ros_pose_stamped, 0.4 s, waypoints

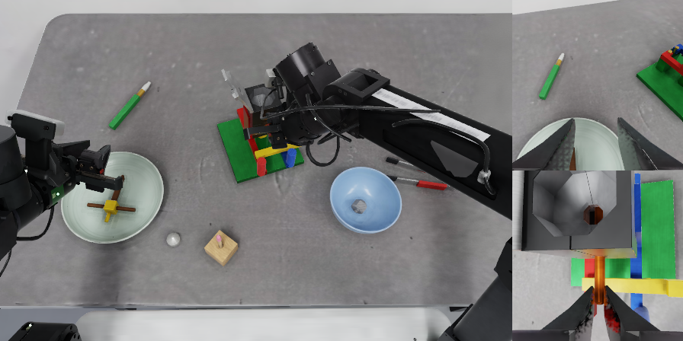R 359 -25 135, 31 37 -88, 30 -91 -27, 7. L 288 254 218, 80 -22 -56, -27 -96 1, 31. Camera -9 14 713, 46 -1 -89, -1 -100 0
right_pose: {position: {x: 0.3594, y: -0.0254, z: 0.1349}, orientation: {x: -0.960, y: -0.126, z: -0.184, w: 0.166}}
right_gripper: {position: 0.0072}
left_pose: {position: {x: 0.2882, y: 0.2541, z: 0.2181}, orientation: {x: 0.876, y: -0.117, z: 0.463, w: 0.065}}
left_gripper: {position: 0.0305}

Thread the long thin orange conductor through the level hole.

right_pose: {position: {x: 0.3711, y: -0.0228, z: 0.1338}, orientation: {x: -0.961, y: -0.126, z: -0.184, w: 0.164}}
right_gripper: {position: 0.0000}
left_pose: {position: {x: 0.2883, y: 0.2541, z: 0.2181}, orientation: {x: 0.876, y: -0.117, z: 0.463, w: 0.065}}
left_gripper: {position: 0.0303}
